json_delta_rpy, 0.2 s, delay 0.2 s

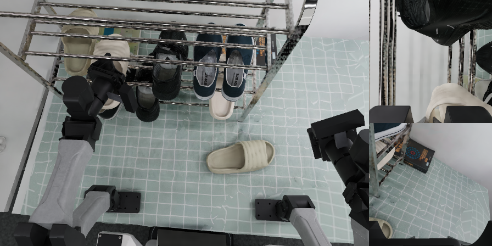R 204 -323 282, 81 -2 -59, 27 -88 40, 49. L 405 292 291, 93 -32 -19, -21 -2 -98, 8. Camera 23 48 915, 30 1 -96, 5 -100 0

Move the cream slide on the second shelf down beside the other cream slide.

{"left": {"position": {"x": -6.5, "y": -0.2, "z": 4.2}, "grip": 0.00}}
